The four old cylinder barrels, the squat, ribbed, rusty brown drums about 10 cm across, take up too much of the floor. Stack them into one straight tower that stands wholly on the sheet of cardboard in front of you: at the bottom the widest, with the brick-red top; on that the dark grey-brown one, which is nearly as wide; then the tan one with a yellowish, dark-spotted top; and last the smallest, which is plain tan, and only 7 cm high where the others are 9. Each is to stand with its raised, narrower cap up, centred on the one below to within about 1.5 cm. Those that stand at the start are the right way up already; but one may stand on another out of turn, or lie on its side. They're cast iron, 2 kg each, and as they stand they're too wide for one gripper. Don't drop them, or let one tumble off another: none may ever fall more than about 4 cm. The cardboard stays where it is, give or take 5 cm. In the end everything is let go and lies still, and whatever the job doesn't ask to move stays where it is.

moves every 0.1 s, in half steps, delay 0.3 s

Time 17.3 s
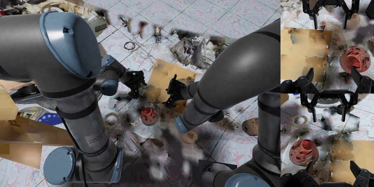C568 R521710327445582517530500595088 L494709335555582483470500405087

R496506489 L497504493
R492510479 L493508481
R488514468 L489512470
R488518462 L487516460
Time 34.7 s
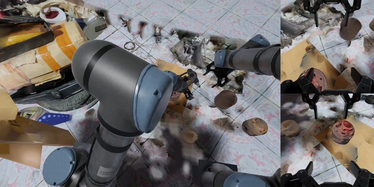C568 R587706348450584479462501592088 L559705337550584520538500408087

hold
hold
hold
hold
hold
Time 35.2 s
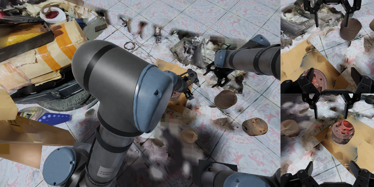C568 R587706348450584479462500592088 L559705337550584520538500407087

R511502496500504500500 L513504500500502500500
R521506494500506500500 L523508498500506500500
R533510490498510501500 L533512498500508500500
R540512487498512501500 L540514498500512500500
R542516486498512501500 L544514498500512500500
R543518484498512501500 L546514498500512500500
R545520483500512500500 L546516498499512498500
R543518484500512500500 L546516498499512498500
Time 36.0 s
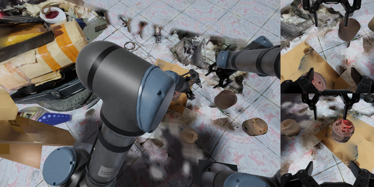C568 R591707347449584481465500594088 L563707337551584518534500406087

R545518483501512502500 L546516498499512498500
R545518483499512503500 L546516498500512500500
R545518483499514503500 L546516498500512500500
R545520483498514501500 L546516498500514500500
